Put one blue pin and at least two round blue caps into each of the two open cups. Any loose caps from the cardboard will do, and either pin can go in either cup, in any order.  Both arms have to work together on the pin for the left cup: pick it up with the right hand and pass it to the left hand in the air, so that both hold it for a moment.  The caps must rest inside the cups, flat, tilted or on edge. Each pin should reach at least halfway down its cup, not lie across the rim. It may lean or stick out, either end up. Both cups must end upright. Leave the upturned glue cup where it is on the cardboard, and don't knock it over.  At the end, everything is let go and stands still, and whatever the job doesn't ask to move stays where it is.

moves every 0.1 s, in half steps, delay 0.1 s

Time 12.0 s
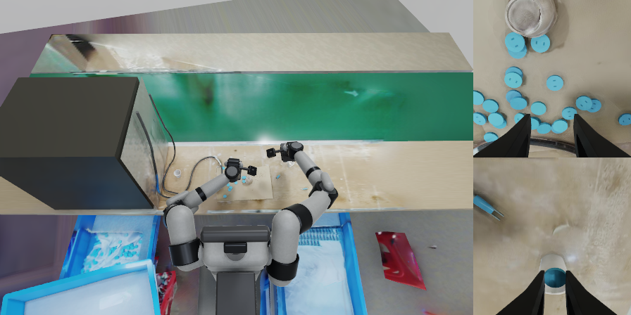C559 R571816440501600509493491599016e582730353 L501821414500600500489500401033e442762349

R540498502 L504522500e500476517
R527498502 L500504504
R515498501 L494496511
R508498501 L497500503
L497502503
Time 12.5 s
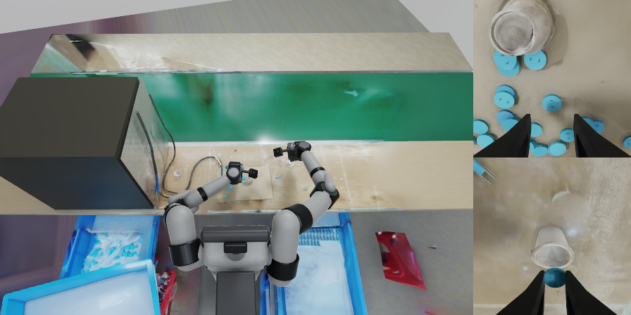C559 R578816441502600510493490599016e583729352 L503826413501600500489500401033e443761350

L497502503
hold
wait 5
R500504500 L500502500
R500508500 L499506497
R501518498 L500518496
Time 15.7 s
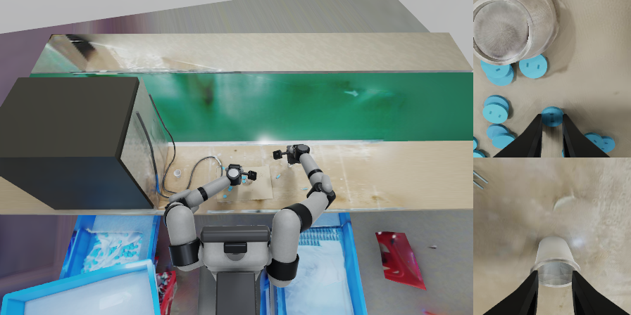C559 R577822440501599510493490599026e581733353 L502831413500600500490500400015e444759351

R451454488499504497500 L478424502501500509490
R411468481496506500511 L439428515504498517490e460424528
R393484479496506500511 L404448522505496521490e452418520
R379494476495506502506 L380472523504494523490
R371496475494504504500 L376484524505494521490
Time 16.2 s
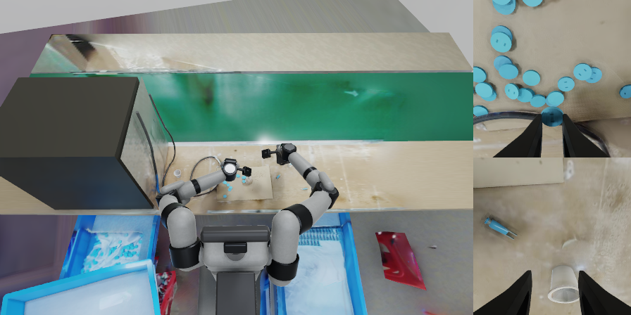C559 R560815436503600508499492600036e582729353 L489819415488599501491500400015e436747355

R372494475495506502500 L384492514501496520490
R374492476495506502500 L386492513499498521490e463450495
R371494475494504504500 L382490518500498522490e469446497
R371494475494504504500 L378486524504496523490
R371496475495506502500 L378488522502496522490
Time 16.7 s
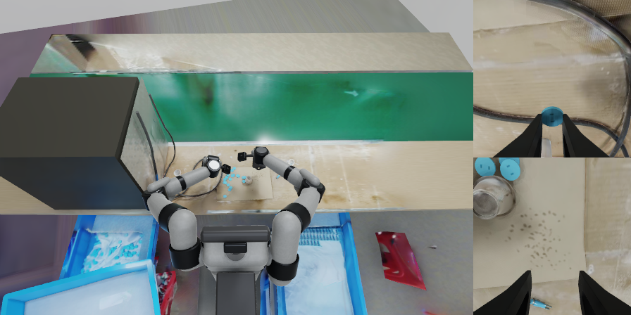C559 R530816429502600503507497600036e571733358 L460817419471596501495500400015e427737353

R372498475495506502500 L383492516500496522490
R401518480 L387490517503496520490
R430538487 L389488518503498520490
R469550491 L408490517503498516490
R496548499 L426490515503498510490e493478497
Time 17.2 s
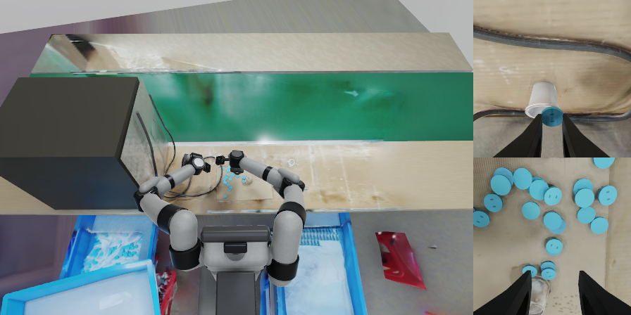C559 R505818424499600500509500600036e556738363 L435817422457590500497499400015e422733351

R502530505 L455490513e496480500
R500516506 L471486508
R491500507 L488492504
R492496510 L496496500
R498494510 L497496501
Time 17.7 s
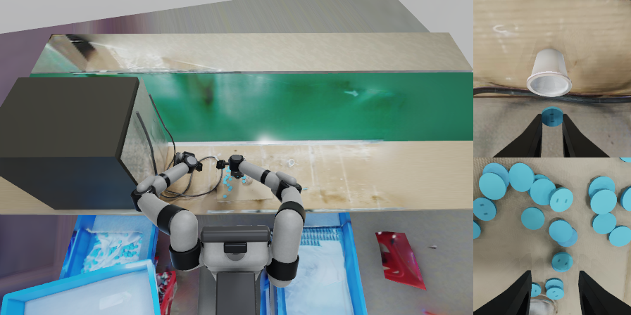C559 R506826422501600499511501599036e554742362 L424816424453588501498500400015e420730350

R496494509 L497496501
R498494510 L497496501
R498494510 L497496501
R497494507 L497496501
R498496506
R498498506
R499498504
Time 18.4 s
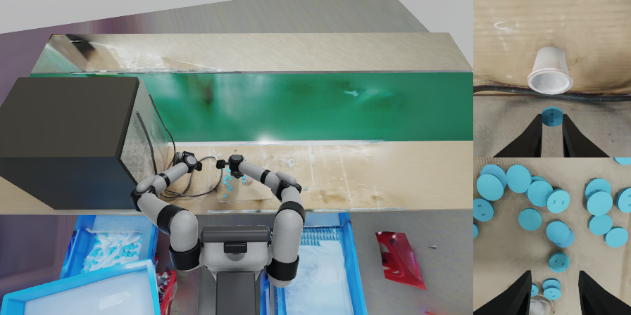C559 R505826423501600500510500600036e554742362 L423815425453588501498500400015e420730350

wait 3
R502502501 L500504500
R504506501 L499508502
R506516502 L500518500
R508526501 L499526502
R506530496 L506532500
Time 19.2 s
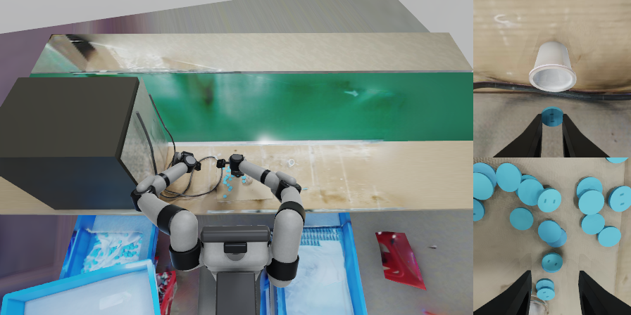C559 R506827424501600501510499600036e553743362 L422816425452588501499501400015e420730350

R501526496 L509530499
R498516499 L506520500
R496510499 L505512504
R498504499499500502473 L505506504500502500514
R499504497499500502473 L506504502500502500511
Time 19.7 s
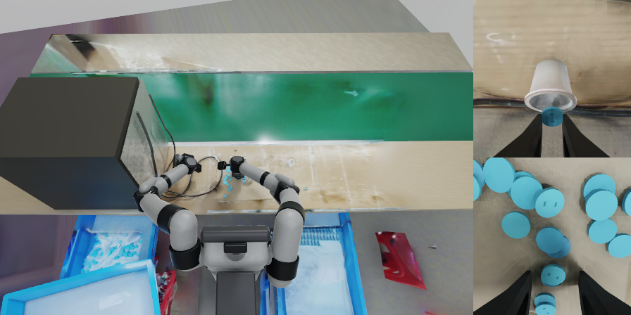C559 R507832424501600500510500600029e552745361 L422821425453588501499500400016e422733351

R501502498500502500486 L506504502500502500508
R501504496498502499494 L506502502
R503504497498500499494 L506502502
R501504496500500500494 L504502501
R501502496
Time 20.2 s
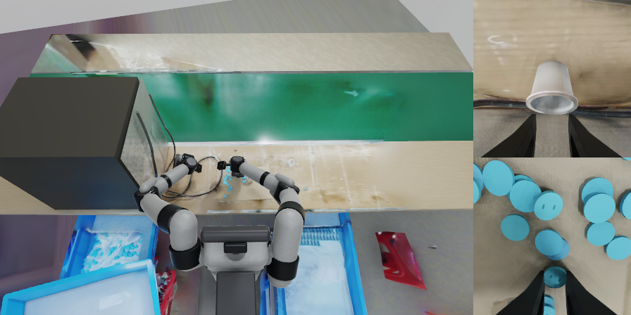C559 R506832424500600500510500599016e552745361 L422821425453588501498500400025e422733351

R501504496
hold
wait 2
R501488498 L503488499
R503476499 L503472499
R516446502 L542464497500492494500
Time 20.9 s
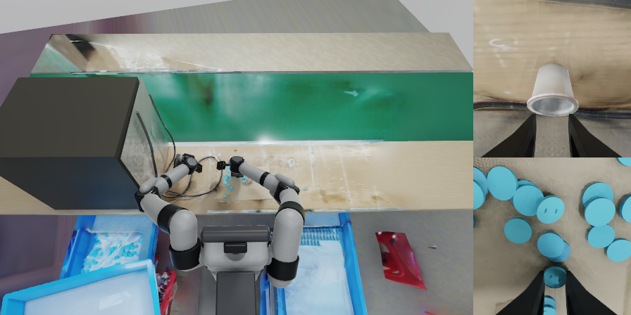C559 R505831424499600501510499599016e553744361 L423821425453588501497500400025e423733351

R536422507 L575458500500484487500
R580436520503500497490 L620476498500480478506
R616462527506500496490 L650492499501480470506
R640490525 L659498498503478469500
R641494530503504497490 L652502493502476471500
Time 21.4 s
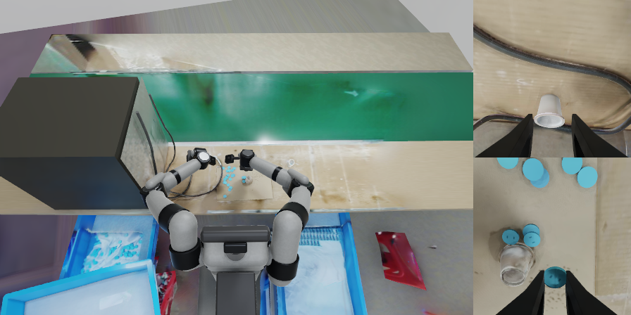C559 R521818427500600503509497600016e566736360 L446814426467594497513502401030e429734355

R630488534507502498490 L654508488501476470500
R625488530506500500490 L653504491502476471500e568524524
R630490530504502500490 L646502493506476472500e569526520
R634492529505502498490 L644502497508478473500
R627494526 L619520496506484479500
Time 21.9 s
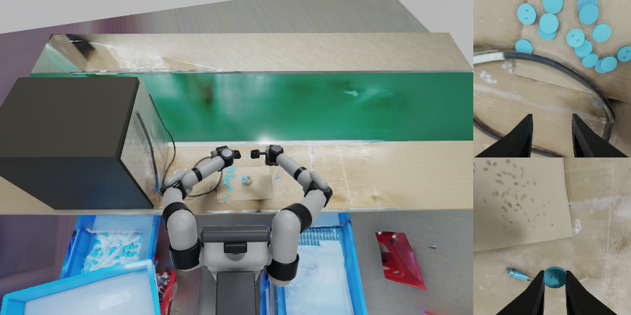C559 R552817434501600507509493599016e579732354 L483814426492600499535502406030e444741361

R618492527505500498490 L592542490500490487500
R596490523 L545554489500494496500
R578494519504500500490 L513550494
R549496512 L501534496
R533496508 L497522497
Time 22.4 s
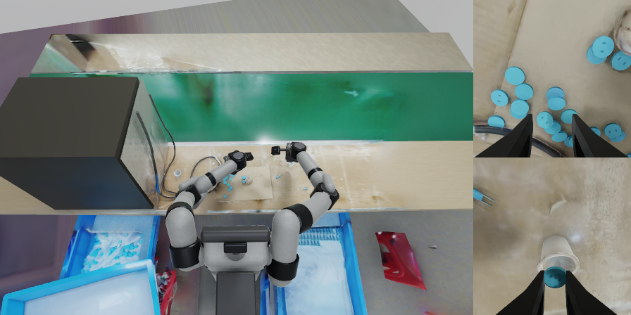C559 R577816440502600509510490599016e583731352 L499824425500600500541500409030e456750360

R516494508 L504506501
R506492507
R499492504
R499492504
R496494505
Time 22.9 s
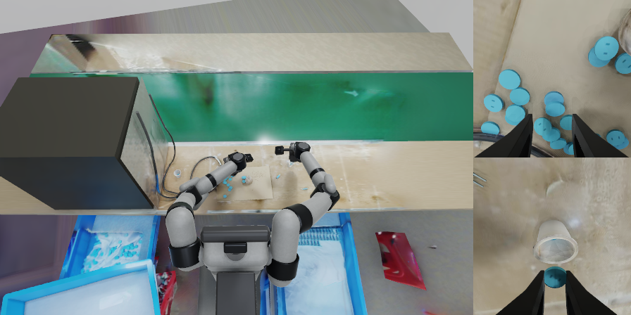C559 R580816440502600510510490599016e584731352 L499826425500600500541500409030e456751360

R498494506
R499494504
R501496503
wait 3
R499502502 L501504498
R499506504 L499508497
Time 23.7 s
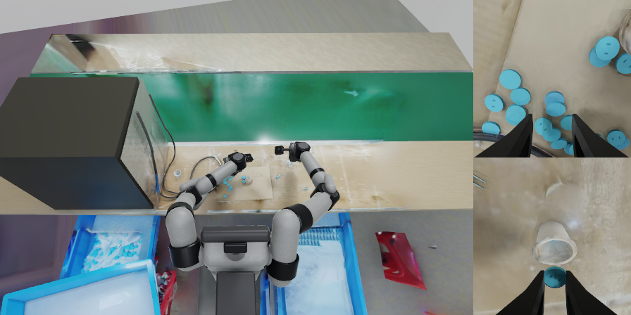C559 R580816440502599510510490599016e584731352 L499826425500600500541500409030e456752360

R499518502 L498518495
R495526502 L498528493
R489532500 L499528491
R492528499 L501524492
R496518500 L503516497
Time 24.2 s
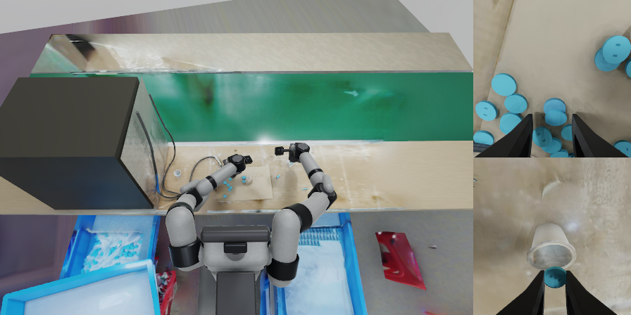C559 R581820441503599510510490599016e582733353 L498830424499600501541501409030e457754359

R496512500 L501512498
R496508500500500500514 L503506497498500499478
R496506499500500500511 L503504497498500499478
R498504499500500500509 L499504497498500499489
R498504499 L497504497498500499493
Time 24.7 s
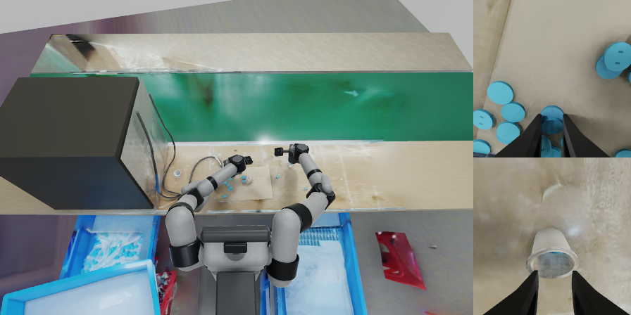C559 R580821441503599510510490599025e581734353 L498832425500600500541500409016e458754358

R498504499 L500504496500500500493
R498504499 L501502496498498499493
R498504499 L500504496
L500504496
L500504496
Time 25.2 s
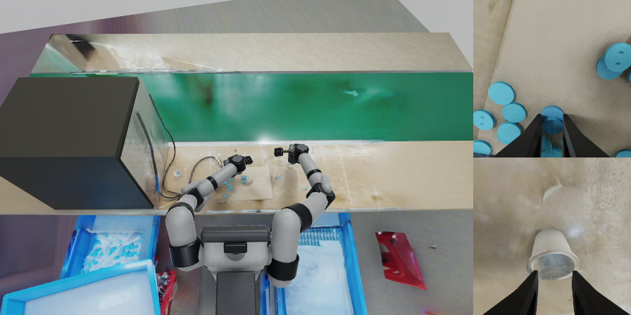C559 R580822441503599510510490599026e581734353 L498832425500600500541500409016e458754359

L499502497
L500502496
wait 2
R500494500 L501488498
R500490500 L501476498
R494478493498488499500 L486444503500508506490
R488468487496474500500 L474416507498514510490
R483470472494458500493 L428418520498516516490
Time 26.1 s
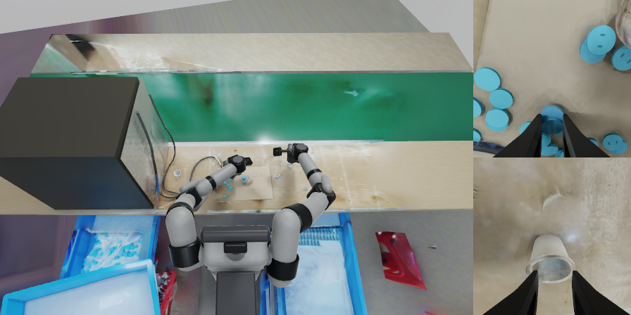C559 R577819441501599511503489599026e582733353 L497828422498600497539498408016e454752359

R479482460492452499493 L390442520499518521490
R473496453490450498500 L365472511495520524490
R473502453491448496500 L364486504493522523490
R472506455493448495500 L371484507495522524490
R471508457493448495500 L374480510498522523490
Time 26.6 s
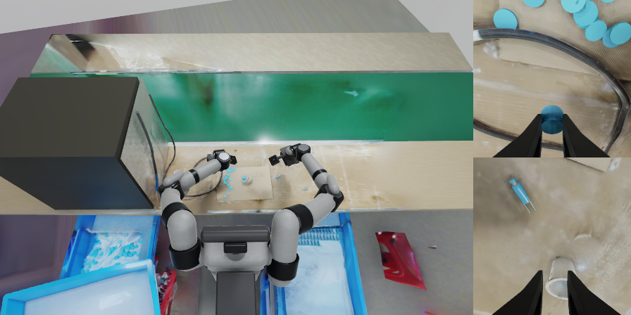C559 R569816433497600506460494592019e586729349 L469819423479598494523499403016e440739359

R475518459493450495500 L374478510500522523490
R476524461493450495500 L371480509499522525490
R485532473495464496500 L376480511500522523490
R493538485495476496500 L382480513502520522490
R493534489496488499500 L401482512504516518490
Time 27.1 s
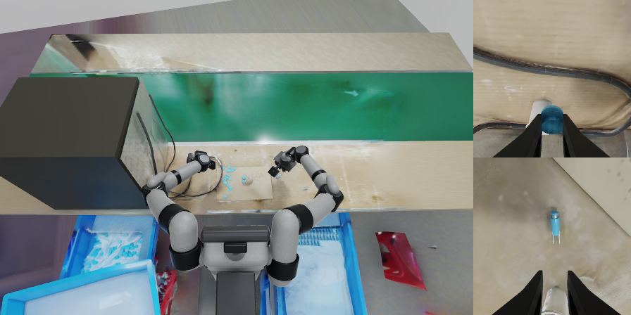C559 R565820426500600501428499569019e586729350 L439818423460591496505498400016e427731355

R494526493 L421484511503512514490
R497512501 L449484511503508508490
R499504502 L464484510
L483486511
L494488511
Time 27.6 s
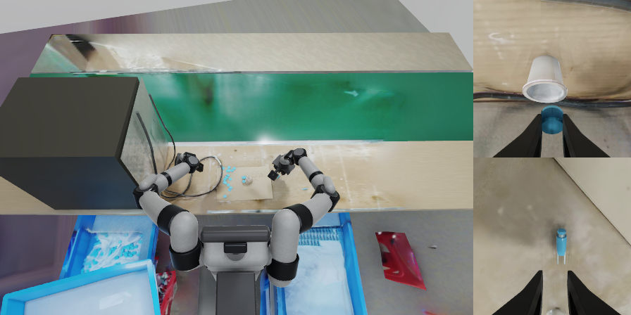C559 R564825425501600500426501567019e584732351 L425817424453588499499499400016e422728352

L498488510
L498488510
L498488510
L497490507
L499494504
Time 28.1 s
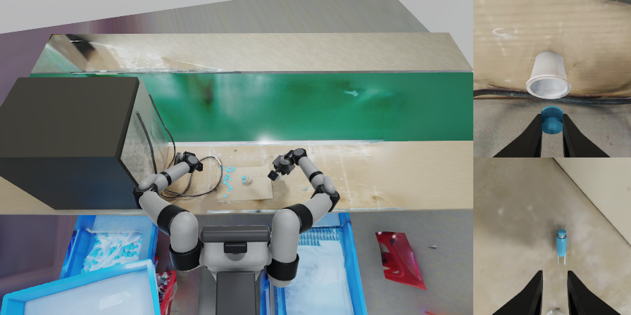C559 R564826425501600500426501567019e584732351 L424816424453588500498499400016e422728352

hold
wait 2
R499504502 L500504500
R497508501 L498508499
R491520501 L498518499
R487528500500498500500 L497528501
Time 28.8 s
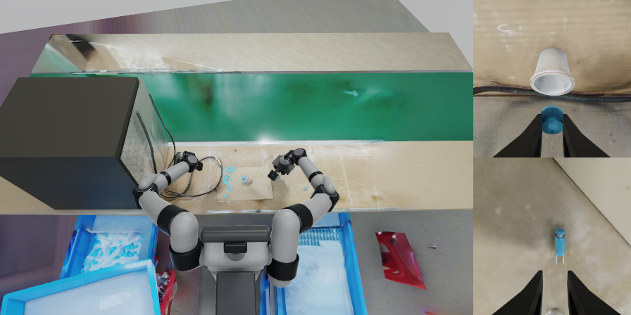C559 R564826425501600500426500567019e584733351 L423816425452588501498500400016e422728352

R488530498 L503532499
R490526498 L511530498
R496518500 L511520500
R498512499 L506512500
R498504499499500502481 L504508500499500497514
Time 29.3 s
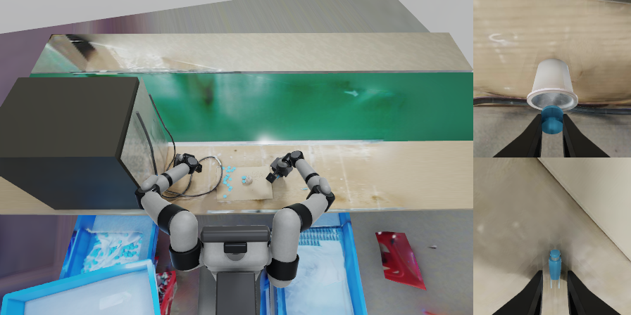C559 R562832425501600500425500566019e581736352 L422821425452588501498500400016e423731352

R499502502499500502481 L506506500499500497511
R497502501500500500494 L504506500501498498508
R496502499500500500494 L505506498
R498502499500500500494 L505506498
L504504500
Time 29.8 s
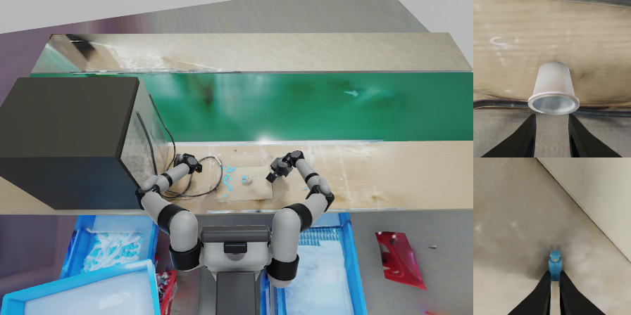C559 R562832425500600500425500566007e581736352 L423821425452588501498500400025e423731352

R501504498
hold
hold
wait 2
R501492498 L500488500
R500482500 L503478499
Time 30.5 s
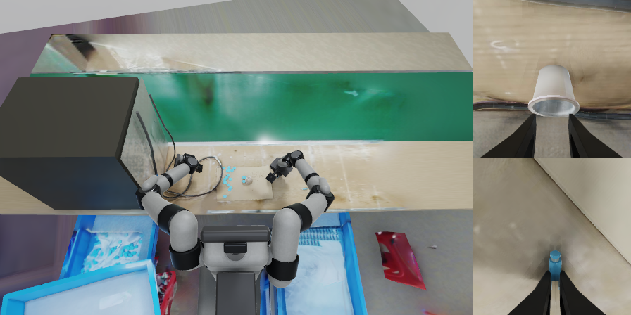C559 R562832425500600500425500566007e581736352 L423821425453588501498500400025e423731352

R497458497495504502494 L524462492498502493500
R502438494492508503494 L541446488498500489500
R484428492484522515494 L567450480498500465500
R462432481470532527494 L586460475498498442500
R440450477470536534494 L587466473499498434500
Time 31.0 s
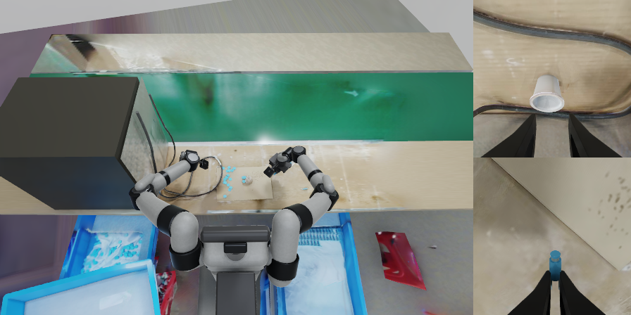C559 R556821423489599491432499573007e584732351 L437812423471596501498501400025e419726349

R428462481474538535494 L584480463497498435500
R424470476475536538494 L590486459497500435500
R423476471476536540494 L593482462497500435500
R427476472480538542494 L593478464497500435500
R426478474484538541494 L594478465499500435500
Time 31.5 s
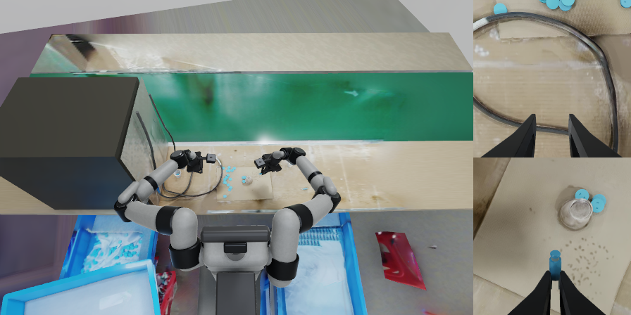C559 R535812417451585479459499591007e586733349 L462804417532595501501501400025e409729340

R425480472486538542494 L597478464499500434500
R425484467486536544494 L597478464498500433500e490560469
R431488463488534543494 L592480466498500437500e498568471
R434490465491532540494 L592484466499502440500
R447494469493520523494 L583488472498502459500
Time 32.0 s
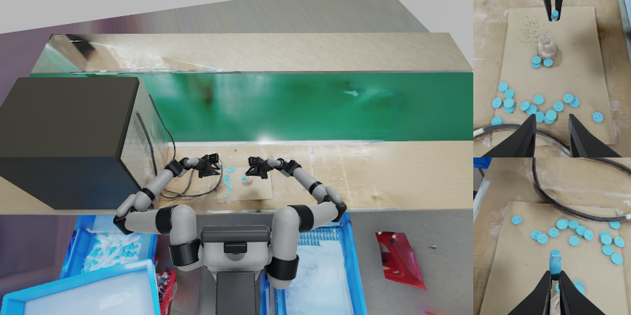C559 R514805412418557495492497600007e591738342 L485797411578562502502501400025e406740333

R458496476496508509494 L569492481499500480500
R471492485 L546494492502502494500
R482492491 L533496493
R492498493 L515502495
R498498495 L507500498
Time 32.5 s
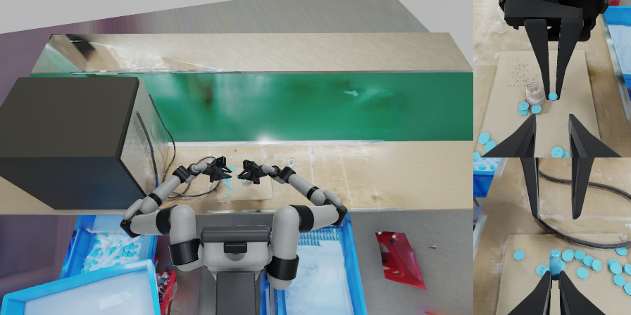C559 R506804408414550499498498600007e592740340 L498797408587550502502500400025e409748332

R498498495 L503500497
R498498495 L503500497
R500498496 L503500497
R500498496 L503500497
L503498497
hold
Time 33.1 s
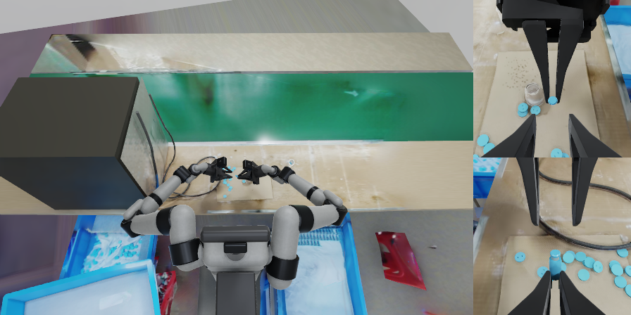C559 R505804408413550499498499600007e592740340 L498797408587550501501500400025e409748333

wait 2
L503500499
L504502500
L511502498
L520504499
L522508498
L523508500
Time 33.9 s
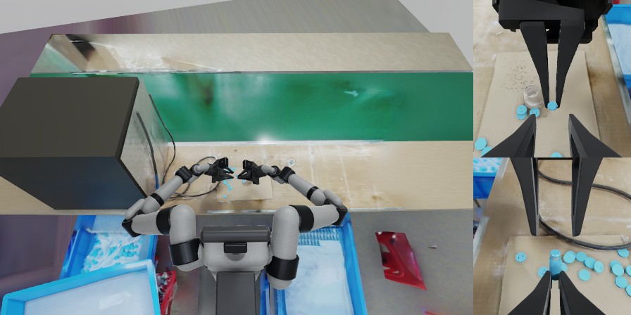C559 R505804408413550499498499600007e592740340 L501798407586550501501500400025e410749333

L519510501
L515510501
L506510500
L504508501
L499506502498498499474
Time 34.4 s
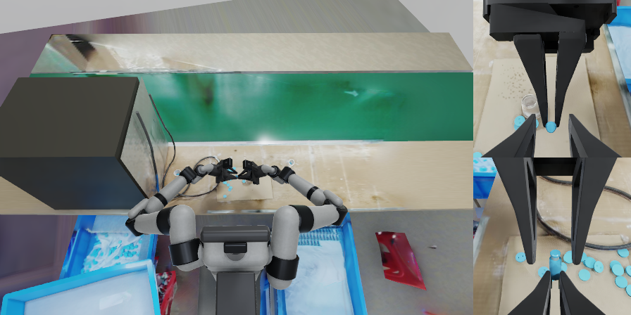C559 R505804408413550499498499600007e592740340 L505799407587550501501501400025e412751334

L500504500498498499474
L500504500498498499489
L500502500498498499493
L500502500498500499493
L499502502500500500493
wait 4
R498500499499500502514
R498500499499500502513
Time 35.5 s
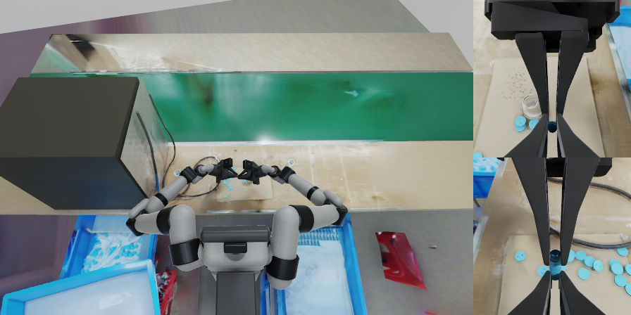C559 R505804408413550499499499600007e592740340 L505799407587550501501501400007e412751335

R500500500500500500511
L503496497
L503496497
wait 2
R513494500500500496500 L492494499500498504493
R525488501499498491500 L481490499503496510493
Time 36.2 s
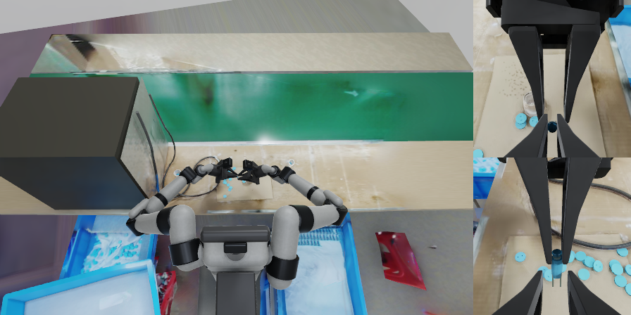C559 R505804408413550499499499600019e592739340 L504799408586551502502500400007e412750334

R564490501500496477500 L451490505506492524493
R594494501502496467500 L427492511509488533493
R624508500504496456500 L407498520512486543493
R638520497503494452500 L395514524514484548493
R643526494501494451500 L389520527513482550493
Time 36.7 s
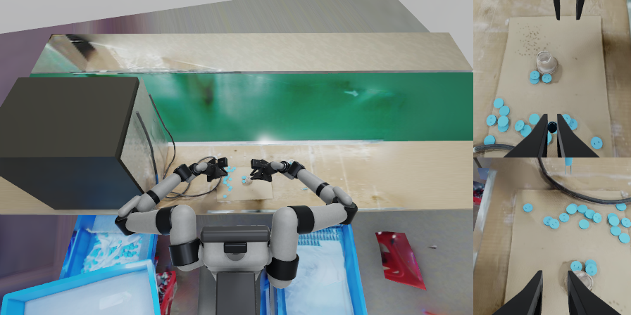C559 R524803407428570496494499600019e597728337 L490799410571570512509508401007e406740333

R642524498503494452500 L392520526511482549493
R644524499506496451500 L396516527511484549493
R644524497506496451500 L396514527511484549493
R643522494505494453500 L396514527510484548493
R643520496505494453500 L396514527510484548493
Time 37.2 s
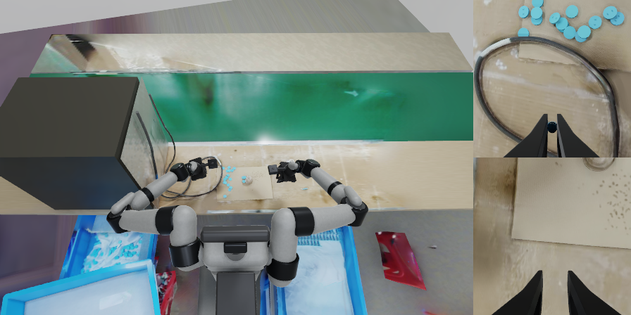C559 R559810406464593496487499599019e600718333 L463805415531591527517522404007e404731332

R641520495507496453500 L395514529509484550493
R639522495507496453500 L398516528507484550493
R617528497504498467500 L408514527506486541493e513508516
R594532499504500482500 L413512527506488534493e510512512
R549540499503498493500 L429518518502492518493
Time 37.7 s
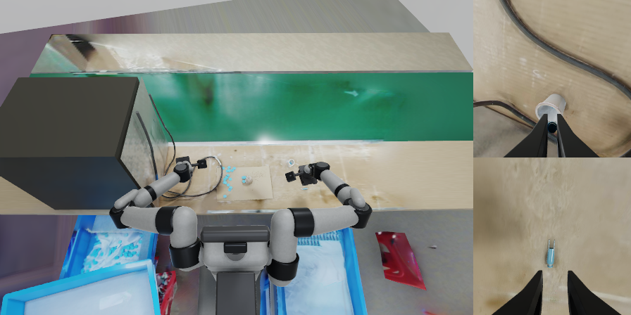C559 R591816404498600499482501598019e601715330 L436809422488593535518537409007e406729335

R516544502 L445522509
R500526513 L468520505
R492514516 L476518502
R496502516 L491512501
R501496515 L495504502
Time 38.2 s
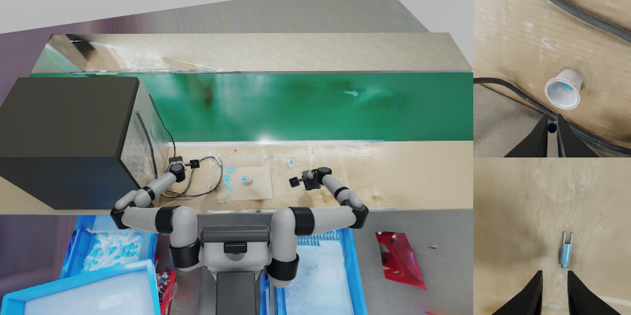C559 R596825402501600498482502598019e601720331 L426813424482592534518537409007e406731335

R500494513 L499498504
R500494513 L499498504
R500494513
R499496508
R500498504
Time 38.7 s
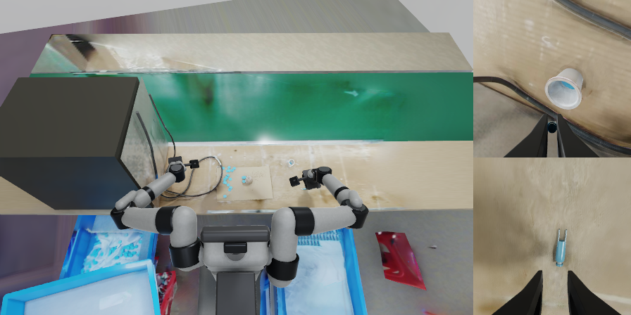C559 R596824404501600499482501598019e601720332 L426813424482592535518538409007e406731335

R500498504
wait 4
R498502499 L502502501
R496506499500502500500 L504502500
R492514499500506500500 L511506500
R485522499500508500500 L515510499
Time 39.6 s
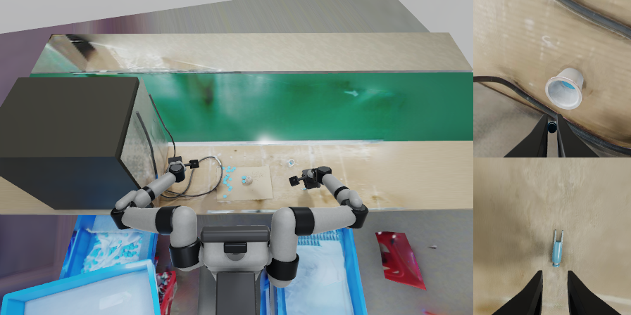C559 R595825404501600500482500598019e601720332 L426814424482592535518538409007e406732335

R484528498499508502500 L515518499
R484532496499508502500 L511522498
R491528496499508502500 L505524498
R496522499 L501524498
R499514502 L496522499
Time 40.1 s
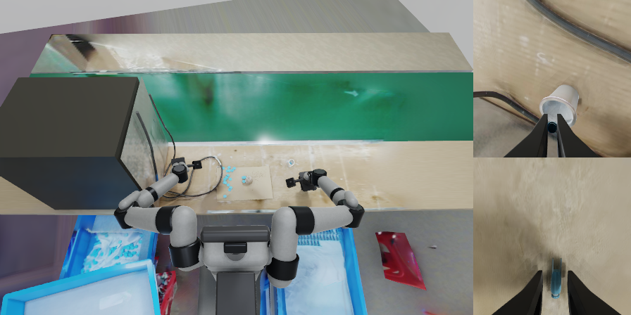C559 R592831404500600500487500599019e599724333 L429818425483592535519538409007e407734336

R500508500 L496516499
L500510500
L501504503
R500502500500502500481 L501502503501502503514
R500502500500502500481 L501500503501502503510
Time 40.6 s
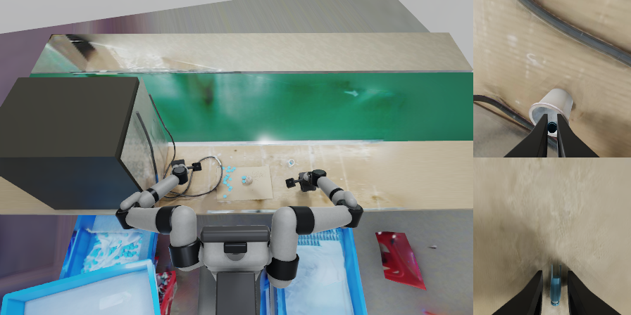C559 R592832404500600500487500599013e599725334 L428821424483592534519537409008e408736336

R500502500498502499494 L499500502501502503508
R502502501499500497494
R500502500500500500494
hold
hold
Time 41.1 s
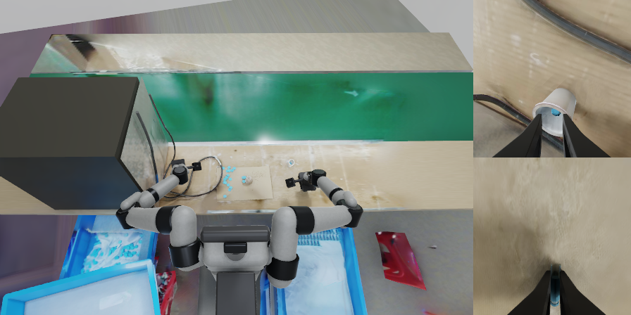C559 R592832404500600500488500599007e599725334 L428821425482592535518538409016e408736336

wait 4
R501496498 L500496500
R501490498 L502494501
R501474498498512512494 L501486498
R498460499497524525494 L501480498
R509444510499536536494 L503470499
R507444511499542547494 L497468497
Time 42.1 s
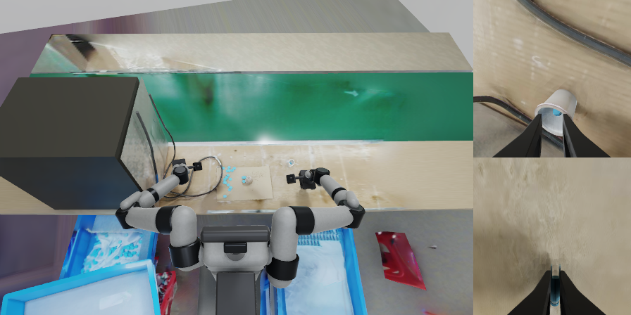C559 R590827406486599501499499600007e600724333 L429819425482592536517539409016e408735336

R505454521505544549494 L500468494
R503468525508542548494 L504470491
R497478537511542549494 L506470489
R495484547516544549494 L506470489
R494490549522544545494 L506472489
